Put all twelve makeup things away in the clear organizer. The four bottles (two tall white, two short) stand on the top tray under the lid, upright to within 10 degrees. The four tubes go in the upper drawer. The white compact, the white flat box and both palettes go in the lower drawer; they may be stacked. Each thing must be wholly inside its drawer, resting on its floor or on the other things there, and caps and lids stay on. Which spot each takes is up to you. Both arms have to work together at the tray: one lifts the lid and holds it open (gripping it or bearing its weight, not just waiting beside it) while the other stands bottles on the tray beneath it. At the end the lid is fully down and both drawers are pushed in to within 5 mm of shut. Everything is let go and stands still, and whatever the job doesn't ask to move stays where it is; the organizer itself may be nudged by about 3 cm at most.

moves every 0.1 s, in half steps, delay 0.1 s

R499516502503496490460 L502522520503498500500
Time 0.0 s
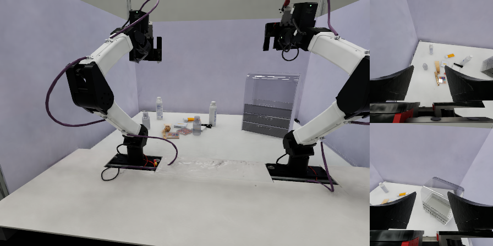C519 R598488477502489599600494497086 L458505487497517599600503503087

R498532503508492481460 L503542541506496499500
R496544505510490472469 L505558558510494500500
R498534503518488468500 L503546567517492498500
R495508496527484465500 L504526569525492497500
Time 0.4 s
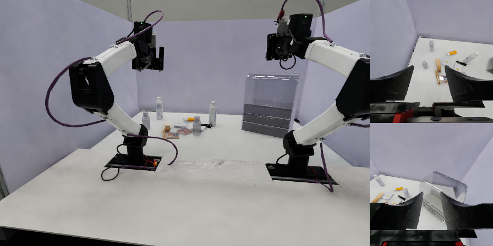C519 R598502480497494600598483502045 L460520495495522598600505504087

R494500495530484465500 L501514570528490497500
R490500497530482462500 L499514573528490497500
R487502500530480462500 L497518574528488497500
R490504500530482462500 L496518573530488498500
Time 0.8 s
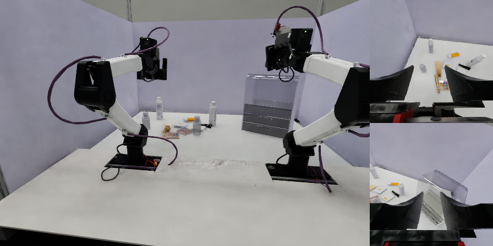C519 R598508480490490599595470507045 L461529503493518598600505506087

R491506498530482462500 L497516572530488498500
R485506496528482461500 L497514572530488498500
R485504496530480462500 L494508569531488496500
R485506496528482461500 L494506569534488496500
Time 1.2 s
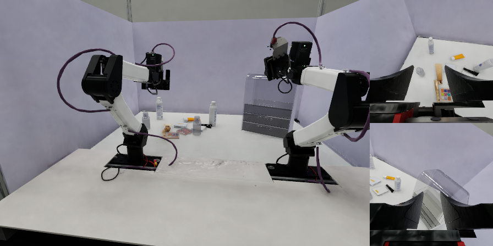C519 R597516481480487597588455512045 L463542514490516598599506510087

R488508496528482461500 L493510571532488498500
R488508496528482461500 L494512569532488498500
R488508496529482460500 L494510569532488498500
R488510496529482460500 L492508568534488496500
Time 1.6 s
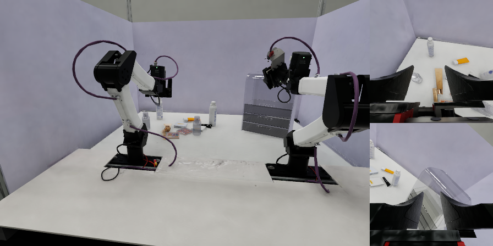C519 R597523482470485594579441516045 L464553524486511598599506513087

R487514497529482460500 L492506568534488496500
R487514497529482460500 L491506567534486496500
R488520499527482460500 L491508567532486498500
R488520499527482460500 L492506565532486498500
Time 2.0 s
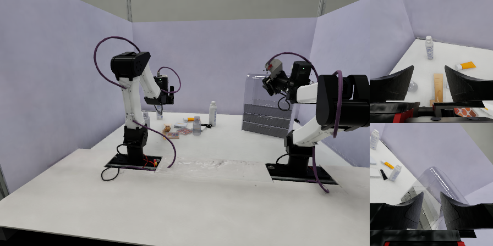C519 R596530482460484590567428517045 L465564534483506598598506517087

R490520497527484460500 L490498571532488495500
R488522499528484458500 L488484580535490494500
R488522499527484460500 L486472586535490494500
R490530500529482454500 L486458563532492495500
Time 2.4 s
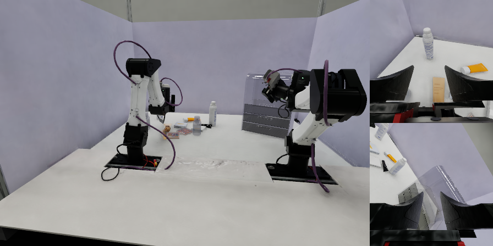C519 R595539484450486585552416517045 L464576545478502598598505521087

R491538498530480450500 L490450538527494495500
R490546497532478444500 L492442519522496497500
R487548497533476442500 L493440515521496496500
R485548496536476442500 L493448515517496498500
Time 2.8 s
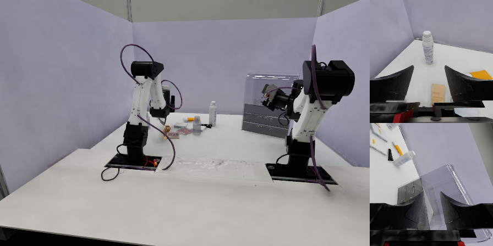C519 R595552485439494579531407517045 L464575547478498598597504522087

R485536496536478445500 L493450515517496498500
R489522494533482455500 L493452515517496498500
R498506503529486464500 L493452515516496500500
R508500512524490473500 L493454515514496498500
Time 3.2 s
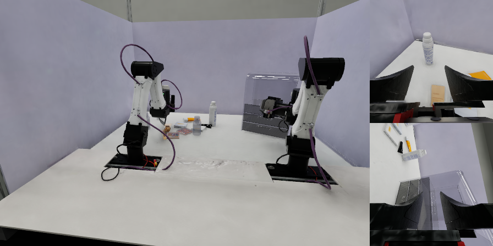C519 R594558485433498574514401510045 L464574547478497598597503522087

R512500520518492481500 L492456514514496498500
R514492524515494484500 L492456514514496498500
R514480524517496485500 L493458512514496498500
R514478521516496487500 L492458514514496498500
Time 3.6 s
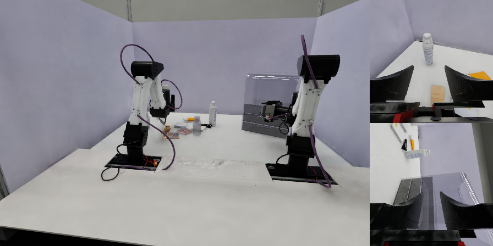C519 R595561488430500572507400507045 L464574547478497598597504522087

R514486521511498489500 L492458514514496498500
R515492522510498490500 L492458514514496498500
R514492521510498490500 L492458514514496498500
R513490516508498493500 L493458512513496500500
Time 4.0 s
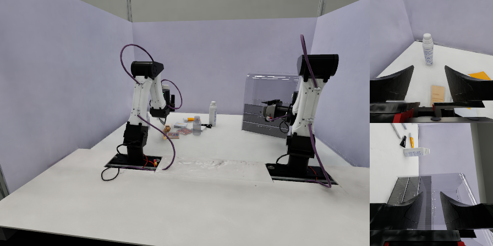C519 R596562489429501571504400505045 L464574547478497597597503522087

R510484510508498493500 L493458512513496500500
R507482508509498495500 L493460512511496499500
R507482508508500496500 L492460514512496497500
R507484508505500497500 L493460512512496497500
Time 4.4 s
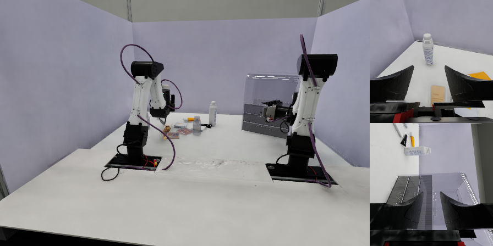C519 R597562490429501570503400504045 L464574547478497597597504522087

R507484508505500497500 L493460512512496497500
R507484508 L493460512512496497500
R507486508 L493460512512496497500
R507486508 L494460513512496497500
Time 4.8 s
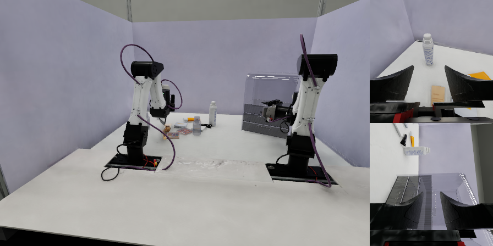C519 R597561490429501570502400503045 L464574547478497597597503522087

R507486508 L493462512511498499500
R507486508 L494470508508498499500
R507486508 L493478505507498501500
R507488508 L495478503507498501500
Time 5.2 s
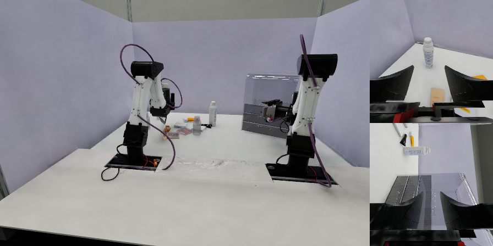C519 R597561490429500570502400502045 L464572548477495597597502523087

R505492504 L498478503507500501500
R502496501 L498480503506500499500
L498480503
L498482503
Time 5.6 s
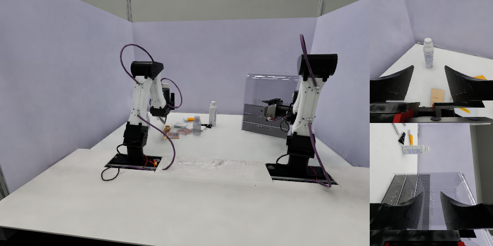C519 R597560491429500571501400502045 L464571548477494597597502523087

L498482503
L495482503
L498482503
R500496500 L498482503
R500496500 L498482503
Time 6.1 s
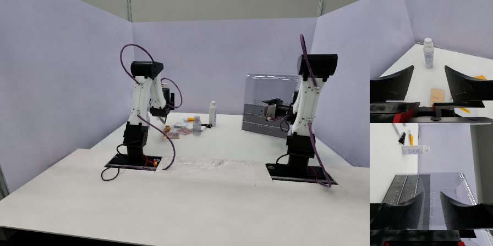C519 R597560491429500570501400502045 L464571548477494597597502523087

L498482503
L498482503
L498482503
L498482503
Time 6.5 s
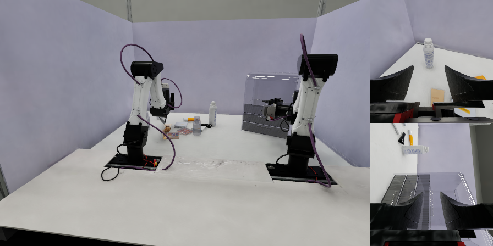C519 R597560491429500570501400502045 L463571548477494597597502524087

L499484502
L498488499
L498488499
L498490499
R508500512 L497494510
R515500522 L496498518
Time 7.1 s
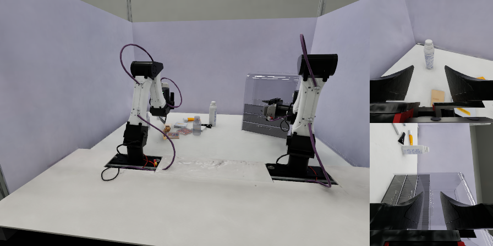C519 R598559491429500570501400501045 L463570549476492597597501524087

R516502525 L496500518
R515512522 L497514520
R510516516 L499530520
R507514513 L501536521495502503500
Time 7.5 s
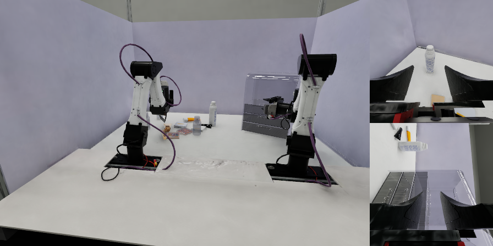C519 R600558494429500571500400500045 L461567552474490596597500526087

R505512509 L503534515495504503500
R504512508 L504530514496504502500
R503514505 L505526517
R505514507 L504526518
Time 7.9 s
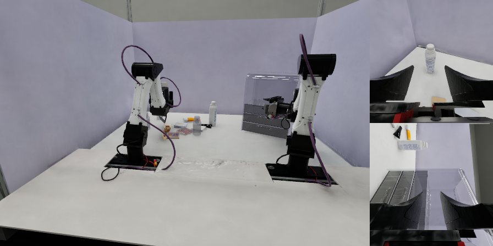C519 R600558496429500570500400500045 L461569554474490596596500526087

R503514505 L504530518496504502500
R503512505 L506530512496504502500
R503512505 L507526508496506502500
R503512505498500503460 L508524506496506502500
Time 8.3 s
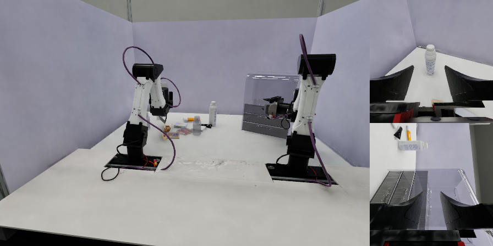C519 R600558496428500570500400500045 L460570556474490596596500526087

R503512505498500503460 L508522503496506502500
R505512504498502503468 L508522503496504502500
R506502505500504500492 L508522503
R506502505499504502492 L508522503
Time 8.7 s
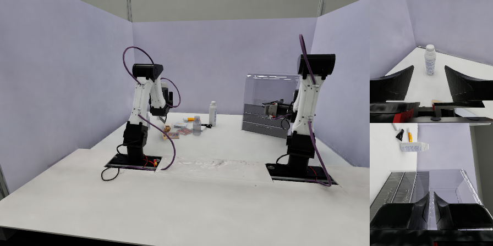C519 R600560496427500569501400501009 L460570556474490596597500526087

R506502505499504502492 L508522503
R506502505 L508522503496504502500
R506502505 L506522502
R506502505 L506514499
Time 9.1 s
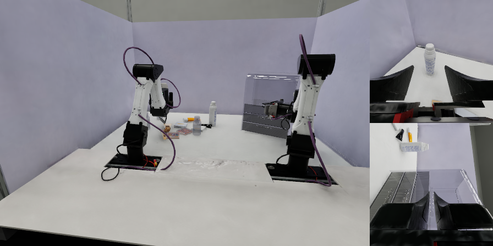C519 R600560496427500569501400501009 L461572556475491596597501525087

R506502505 L504506501
R505502504 L503504500
R505502504 L503504500
R505502504 L503504500
R505502504 L503504500
R505502504 L503504500
R505502504 L503506500
R505502504 L503504500
R505502504 L501504498
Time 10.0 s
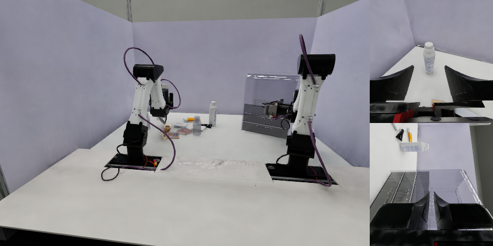C519 R600560496427500569501400501009 L461572556476491597597501524087

R505502504 L501504498
R505500504 L501504498
R505500504 L501506498
R505500504 L501504498
R505500504 L501504498
R505500504 L501504498
R505500504 L501506498
R505500504 L501506498
R505500504 L501504498
R505500504 L501506498
R505500504 L501504498
R505500504 L501504498
R503500502 L501504498
R503500502 L494520523
R503500502 L486534550
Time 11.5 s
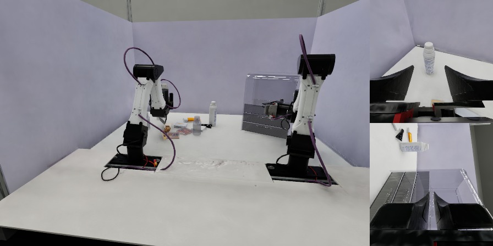C519 R600560496427500569502400502009 L461573558476491597597501524087

R503500502 L484538556497500500500
R503500502 L479544562
R503500502 L479538562497500498500
L487530558
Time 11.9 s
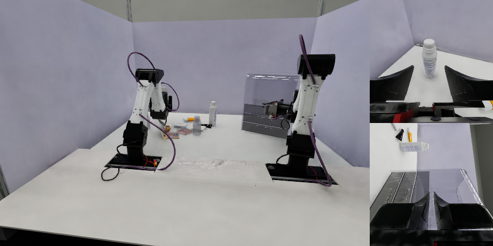C519 R600560496428500569502400502009 L458579568475490596597501525087

R503500502 L488532544494502498500
L491532531492502497500
R504500501 L495524526494502498500
L496522525
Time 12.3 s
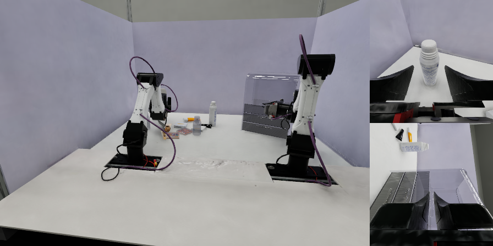C519 R600560496428500569502400502009 L456581573476491597597502525087

L496520515495502496460
L497518508495500496460
L498512503495500496460
L498510503495500496480
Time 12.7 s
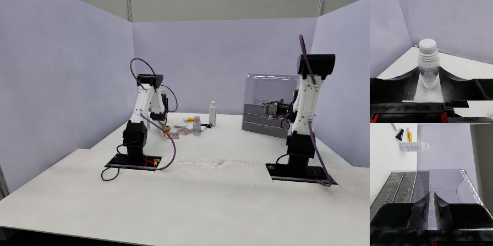C519 R600560496428500569502400502009 L456583574476491597597502524045

L498510503495500496484
L498510503495500496485
L498510503495500496485
R495490493496502502492 L498480503
R488480486489502507492 L498450503
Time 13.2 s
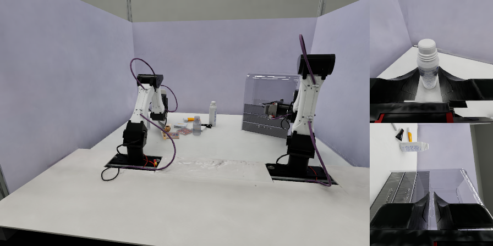C519 R600560496428500569502400503009 L456583574476492597597502524045

R486476482487502510492 L498434503497500498490
R481468475483500512492 L505408497
R480464471482500514492 L513380493507502498490
R478464470482498514492 L516362490512504497490
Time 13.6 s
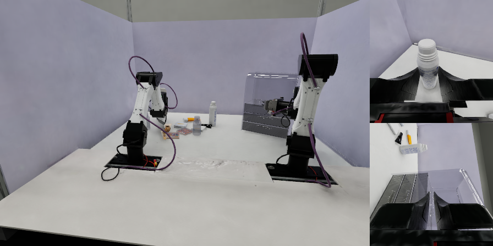C519 R599556494429502570508401510009 L456581574476499597597505524045

R478462470482498514492 L540360478517510495490
R480460474482498514492 L562374467517516495490
R480456477479498514492 L579396455514522496490
R484464482483498512492 L569428458508520496490
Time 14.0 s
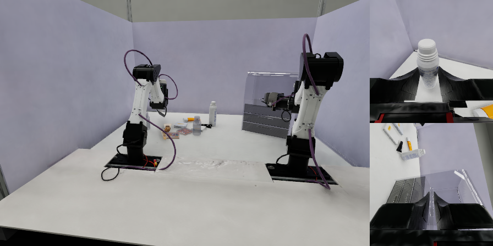C519 R596551490429504570515403520009 L460566572480495598598503520045

R484462482483496512492 L572436455508520496490
R484458482482496514492 L567434454508520496490
R481450479479496517492 L573428446508520496490
R482458481482496514492 L559424455509516495490
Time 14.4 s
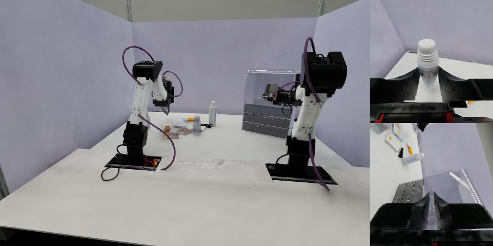C519 R595545488429506570522407530009 L472563566491497600600505509045

R482456481482496514492 L566418452512518494490
R482450481480496515492 L571420449512520494490
R481442479478496518492 L577428441509522495490
R482454481482496514492 L558436452508518493490
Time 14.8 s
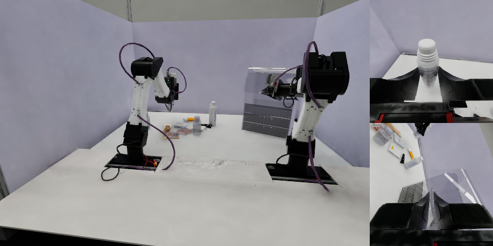C519 R594539487429508570528412539009 L480558562499496600600504501045

R484452482482496514492 L563432450511520493490
R485448483480494515492 L564432448509520492490
R484440482478494518492 L572432442508522493490
R485452483483494515492 L557436451508516493490
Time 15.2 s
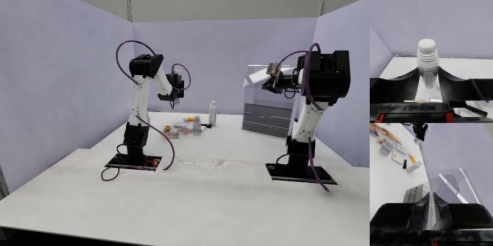C519 R593532485429510569535419548009 L490553557509496600600504491045

R486450486483494515492 L564432448508518493490
R487448487482494516492 L565434447508520493490
R486436489478494518492 L573434440506522492490
R487450490483494515492 L554436451508516493490
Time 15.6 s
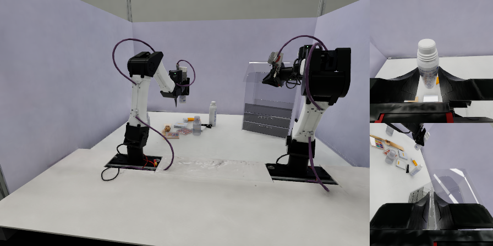C519 R592524485428513569542430557009 L502548550520497598598504480045

R489450491483492515492 L559432448509518492490
R491450493485492516492 L562430447509518492490
R492440497479492519492 L572428442509522492490
R492452494485492516492 L554426454510516490490
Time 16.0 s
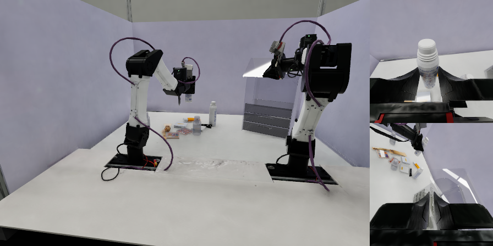C519 R592518485428515568547438563009 L510547545527499596596504473045

R492450494485490516492 L563420450511518489490
R495450493484490518492 L565416450513520487490
R497442498481490521492 L575412444513522487490
R495456496488490516492 L556410455514518486490
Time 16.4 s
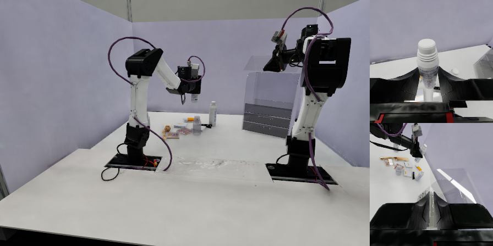C519 R593510486427517567552450569009 L520546539536501593593505464045

R497458495488490516492 L564408451514520486490
R498454496486490517492 L565410450512520484490
R502446501484490520492 L575414444512522484490
R500458500489490517492 L557418453512516484490
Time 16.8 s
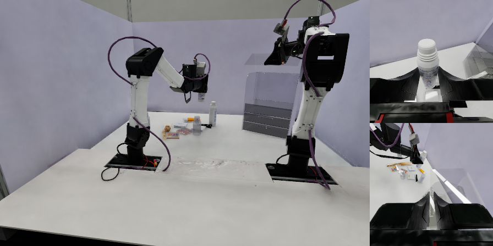C519 R594504488426518565556461573009 L530543533545500589589504455045

R500462500489490517492 L564424448512520484490
R500460500489490517492 L565428450512520484490
R503452505485490519492 L573430446510522485490
R503462502489490517492 L560434456510518485490
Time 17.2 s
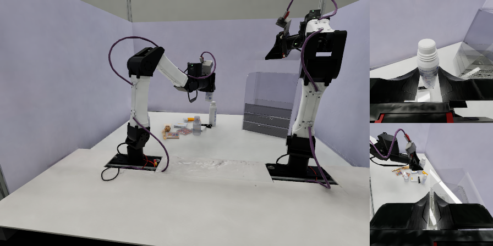C519 R596497490426519564559473576009 L542539526555498583583504445045

R502466501490488515492 L567442454508520486490
R501468498490488515492 L573454453507520488490
R505462504488490518492 L584460449506524489490
R502470501492490517492 L565464460504518488490
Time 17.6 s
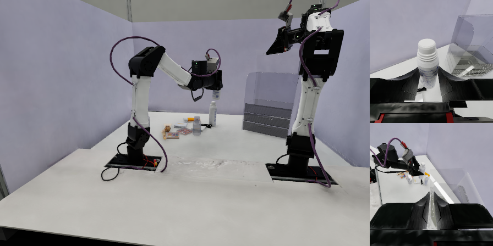C519 R597493492425520563560481578009 L550537520562497578578503438045

R500474500493490515492 L570464453504520488490
R502474501492490517492 L570462453504520488490
R503468505491490518492 L582458448504524488490
R502474501495490516492 L564458461504518488490
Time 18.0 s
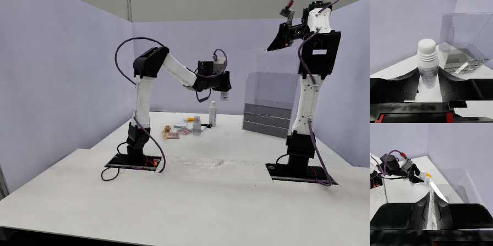C519 R598490494424520562561489578009 L561538514570497572572503430045

R498484496499488512492 L568460452504520488490
R495490491503488510492 L571462452504520488490
R493492489503488510492 L583460446503524487490
R493494489505488509492 L566460455503520487490
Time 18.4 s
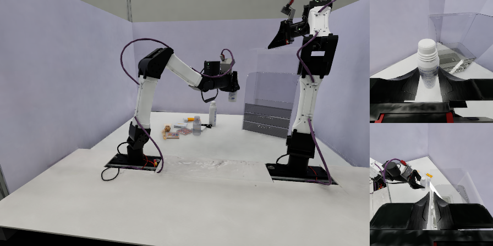C519 R599488495424521561561493579009 L571538509576497565565503424045

R493494489505488509492 L568462449501522488490
R493494489505488509492 L568460449501522488490
R493494489505488509492 L578456447503522487490
R493494489505488509492 L565458457503518487490
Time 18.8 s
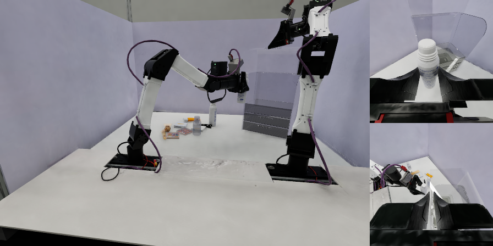C519 R599488495424521561561493579009 L583538502583497555556502417045

R493494489505488509492 L560462466503514490490
R492494491504490508492 L552462483503510490490
R491494493504490508492 L548458494501508488490
R491494493502492507492 L540460498501506488490
